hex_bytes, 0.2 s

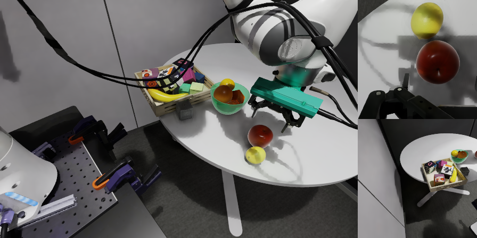R 277 405 371, 0 100 0, -75 0 66, 89. Camera 504, 0 72 70, 100 0 0

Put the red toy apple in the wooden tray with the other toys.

80580292D800800800002
